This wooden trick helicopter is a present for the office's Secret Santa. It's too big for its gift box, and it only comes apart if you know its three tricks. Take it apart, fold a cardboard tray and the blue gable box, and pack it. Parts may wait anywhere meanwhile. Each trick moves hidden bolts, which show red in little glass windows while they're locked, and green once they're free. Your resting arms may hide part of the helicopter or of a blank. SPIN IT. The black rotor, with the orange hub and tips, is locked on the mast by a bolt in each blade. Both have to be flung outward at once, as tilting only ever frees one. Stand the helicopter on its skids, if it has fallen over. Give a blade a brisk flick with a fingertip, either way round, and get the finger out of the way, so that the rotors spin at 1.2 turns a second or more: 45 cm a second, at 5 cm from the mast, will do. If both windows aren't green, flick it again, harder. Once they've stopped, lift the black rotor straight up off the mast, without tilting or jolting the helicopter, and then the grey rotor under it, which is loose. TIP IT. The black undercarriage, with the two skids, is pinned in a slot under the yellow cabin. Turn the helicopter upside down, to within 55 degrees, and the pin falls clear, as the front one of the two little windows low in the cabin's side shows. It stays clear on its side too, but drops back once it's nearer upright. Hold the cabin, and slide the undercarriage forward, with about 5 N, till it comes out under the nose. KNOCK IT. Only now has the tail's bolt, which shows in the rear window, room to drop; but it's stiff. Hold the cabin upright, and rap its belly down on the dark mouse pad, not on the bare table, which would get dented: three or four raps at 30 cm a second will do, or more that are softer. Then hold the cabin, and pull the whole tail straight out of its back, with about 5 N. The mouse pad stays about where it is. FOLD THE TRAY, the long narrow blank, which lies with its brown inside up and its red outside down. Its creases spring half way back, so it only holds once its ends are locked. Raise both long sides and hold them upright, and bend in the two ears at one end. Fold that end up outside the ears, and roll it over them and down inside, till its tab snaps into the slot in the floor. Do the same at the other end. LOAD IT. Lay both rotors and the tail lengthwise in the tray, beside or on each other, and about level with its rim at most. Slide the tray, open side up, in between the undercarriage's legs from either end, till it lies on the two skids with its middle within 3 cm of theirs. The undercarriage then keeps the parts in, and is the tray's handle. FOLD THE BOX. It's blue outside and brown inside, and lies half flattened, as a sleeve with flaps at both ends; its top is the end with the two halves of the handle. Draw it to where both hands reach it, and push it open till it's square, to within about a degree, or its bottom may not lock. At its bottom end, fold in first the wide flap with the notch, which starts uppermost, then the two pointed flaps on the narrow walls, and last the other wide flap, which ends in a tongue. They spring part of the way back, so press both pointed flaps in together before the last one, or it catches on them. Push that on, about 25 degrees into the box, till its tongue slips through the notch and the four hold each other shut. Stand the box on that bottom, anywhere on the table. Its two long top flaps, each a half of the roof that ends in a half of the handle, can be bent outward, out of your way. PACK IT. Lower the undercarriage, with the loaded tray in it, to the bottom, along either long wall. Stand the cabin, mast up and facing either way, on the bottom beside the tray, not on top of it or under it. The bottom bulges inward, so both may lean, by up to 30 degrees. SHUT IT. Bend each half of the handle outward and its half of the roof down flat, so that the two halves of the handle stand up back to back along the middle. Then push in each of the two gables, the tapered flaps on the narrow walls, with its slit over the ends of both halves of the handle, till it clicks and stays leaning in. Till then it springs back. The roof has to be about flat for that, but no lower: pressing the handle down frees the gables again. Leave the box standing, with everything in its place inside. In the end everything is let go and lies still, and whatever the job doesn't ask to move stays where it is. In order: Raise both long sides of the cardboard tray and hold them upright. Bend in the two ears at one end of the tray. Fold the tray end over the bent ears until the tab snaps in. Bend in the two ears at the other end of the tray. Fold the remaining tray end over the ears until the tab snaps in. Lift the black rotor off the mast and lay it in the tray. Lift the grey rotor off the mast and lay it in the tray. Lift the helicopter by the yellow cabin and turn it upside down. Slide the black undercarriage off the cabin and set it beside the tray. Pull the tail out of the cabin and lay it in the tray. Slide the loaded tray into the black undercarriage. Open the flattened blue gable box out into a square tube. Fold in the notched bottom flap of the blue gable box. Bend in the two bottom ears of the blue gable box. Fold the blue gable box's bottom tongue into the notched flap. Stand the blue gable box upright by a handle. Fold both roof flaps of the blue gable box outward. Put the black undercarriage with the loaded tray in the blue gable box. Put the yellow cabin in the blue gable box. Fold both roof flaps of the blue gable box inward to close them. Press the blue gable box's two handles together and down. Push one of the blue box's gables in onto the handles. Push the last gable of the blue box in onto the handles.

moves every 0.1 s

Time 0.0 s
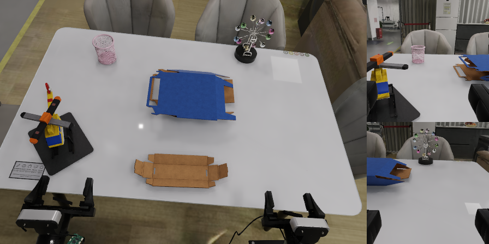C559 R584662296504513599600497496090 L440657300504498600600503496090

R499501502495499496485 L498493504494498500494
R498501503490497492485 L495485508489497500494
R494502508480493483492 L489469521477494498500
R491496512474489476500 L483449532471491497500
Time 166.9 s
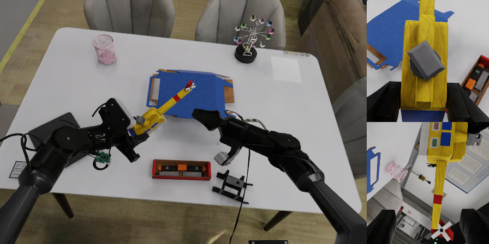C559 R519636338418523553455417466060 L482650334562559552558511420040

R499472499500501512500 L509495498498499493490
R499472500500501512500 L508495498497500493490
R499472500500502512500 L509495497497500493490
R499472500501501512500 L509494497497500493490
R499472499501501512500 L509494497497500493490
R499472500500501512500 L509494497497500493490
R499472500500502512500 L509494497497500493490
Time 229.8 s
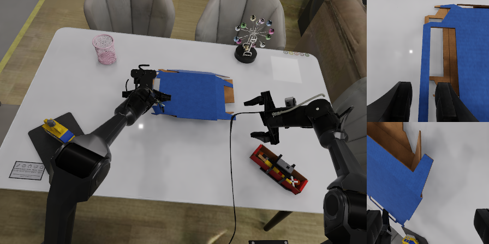C559 R566667356448577538528557423086 L484683389503575566600499496020

R500500500500500500494 L500501499500500500494
R500501500500499500488 L500501499500500500489
R500501500500499500488 L500501500500500500490
R500501500500499500488 L500501500500500500493
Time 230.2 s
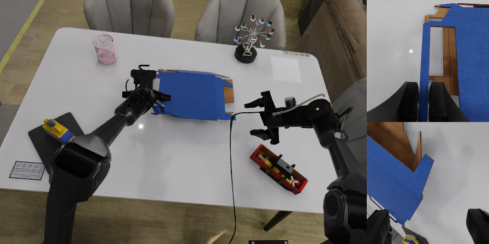C559 R566667356448577538528557423070 L484683388503575566600499496009

R500501500500499500488 L500500500500500500494
R500501500500499500488 L500500500500500500495
R500501500500499500488 L500500500500500500495
R500501500500500500488 L500500500500500500504
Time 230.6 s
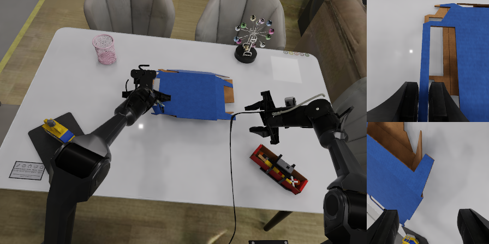C559 R566667356448576538528557423052 L484683388503575566600499496009

R500501500499500500488
R500501500499500500488
R500501500499500500488
R501501500499500500488
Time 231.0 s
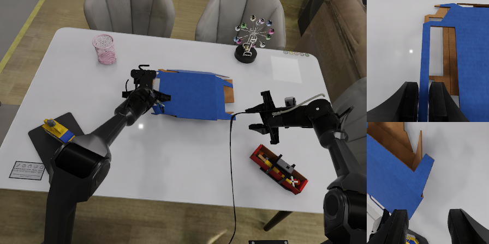C559 R566666356448576538528557423034 L484683388503575566600499496009

R501501500499500500488
R501501499499500500488
R500502499499500500488
R500502499499500500488
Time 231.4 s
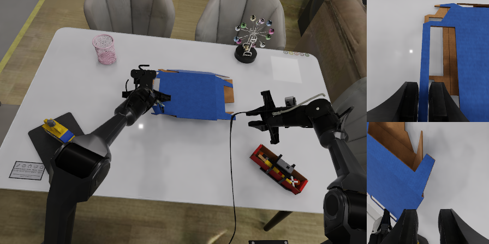C559 R566666356448576538528558423018 L484683388503575566600499496009

R500502499499500500490
R500502499499500500492
R500502499499500500494
R500502499499500500495
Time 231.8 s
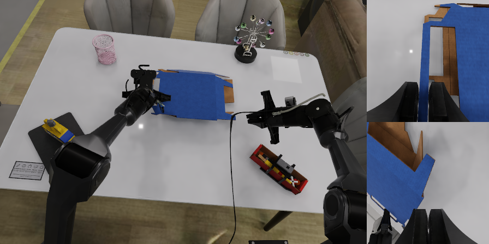C559 R566666356448576538528557423000 L484683388503575566600499496009

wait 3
R500501500500500500504
R501501500
hold
hold
L495500495500506500500
L490501490500512501500
L487501486500516501500
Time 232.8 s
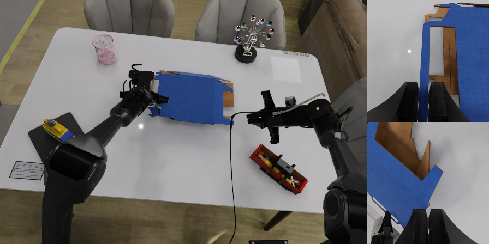C559 R566666356448576538528557423000 L482683387506575566600500491009

L487501486501517500500
L489501486501517500500
L490501487501518499500
L490500487501518499500
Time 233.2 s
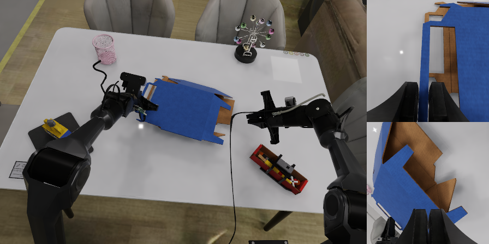C559 R566666356448576538528557423000 L476683382518576563596501472009

L490501487501517499500
L490501487501516499500
L489502487501516498500
L489503485500516498500
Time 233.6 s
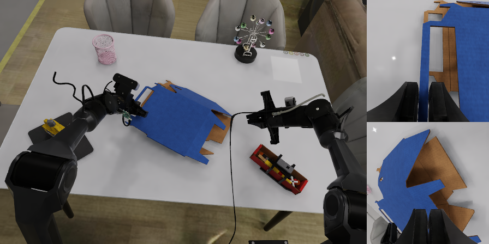C559 R566667356448576538528557423000 L471682377531575559587502451009

L490503484499516497500
R488515505495497501500 L492503484498516497500
R477529511491494501500 L493504483497517497500
R468538515488492502500 L494505482497517496500
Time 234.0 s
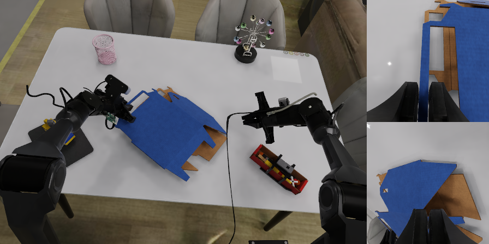C559 R562673358445578531530553421000 L465681373539575553576505436009

R465539516488491502500 L495505481496517495500
R467536515489491502500 L498505482496514494500
R468534515489491502500 L501504483496513494500
R475525511491493501500 L505504486496510493500
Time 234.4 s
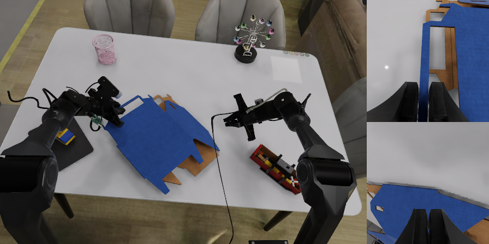C559 R553687364441579517535544417000 L460682370544576548567507426009

R481516507493494500500 L508504488495507492500
R490503503497496500500 L511503490495505492500
R496494500 L513503492495503492500
R499490499 L513503494495502492500
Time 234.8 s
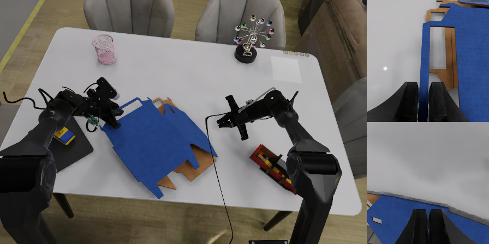C559 R549693366439579509538539416000 L458682369546576546564508423009

R499489499 L513503494495501492500
R499488499 L513503494495501492500
R499488499 L513503494496502492500
R499489499 L512503494496502492500
R499489499 L512503494495501492500
R499489499 L513503494495501491500
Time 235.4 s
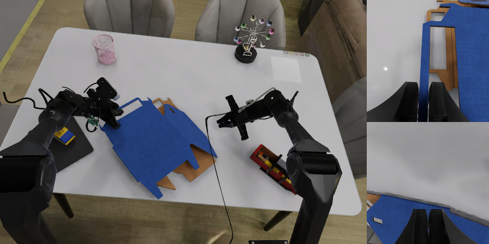C559 R548693366439579509538539416000 L458682369546576546563508423009

R499489499 L513502494495501491500
R499489499 L513503494495501491500
R499490499 L513503494495501491500
R500491500 L513503495495501491500
R500492500 L513503494495501491500
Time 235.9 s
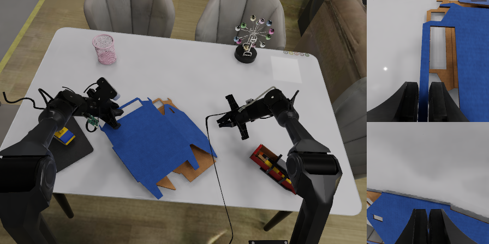C559 R548692365439579509539539416000 L458682369546576546563508423009

R500494500 L513502494495501491500
R500495500 L513502495495501491500
R500495500 L513503495495501491500
R500495500 L513503495495501491500
R500496500 L513502495495501492500
R500497500 L513502495495501492500
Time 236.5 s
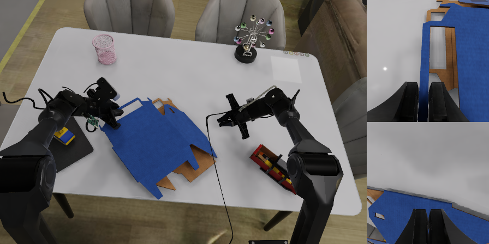C559 R548691365439579509539540417000 L458682369546576546563508423009

L513502495496501491500
L512502495496501492500
L512503495495501492500
L513503495495501491500
L513502495495501491500
R495503500 L513502495496501492500
R490506500499499500500 L513502495495501492500
R480513500497498500500 L513503495495501492500
R472520501495498500500 L512503495495500491500
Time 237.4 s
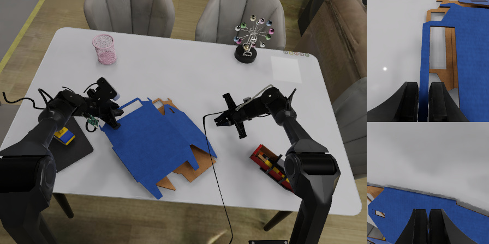C559 R544691366439579508540539417000 L458682369547576545563508423009

R474526500495498500500 L512502495496501492500
R479528499495499500500 L512503495496501492500
R488527500 L513503495495501492500
R493526503 L513503495495501492500
